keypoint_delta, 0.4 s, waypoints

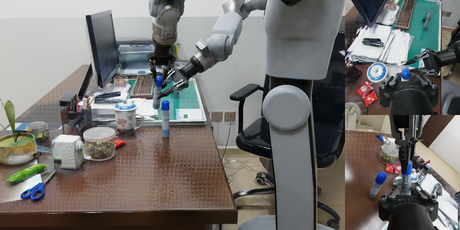R -57 350 1203, -80 54 -27, -55 -48 69, 25. L -50 287 1168, -11 86 50, 97 0 23, 27. Camera 488, 0 34 94, 100 1 0

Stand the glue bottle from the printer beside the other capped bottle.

R500500500486488517514512483 L498516510474500493526500506
